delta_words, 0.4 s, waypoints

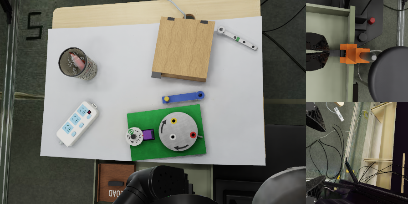R 560 670 323, -20 57 80, 97 0 24, 92. L -50 909 -244, 0 94 -34, -100 0 1, 0. Camera 865, -17 98 10, 99 17 0

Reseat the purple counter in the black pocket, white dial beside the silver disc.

L left 15 up 68 away 16 tipaway 5 cw 7 tipright 2 open 15
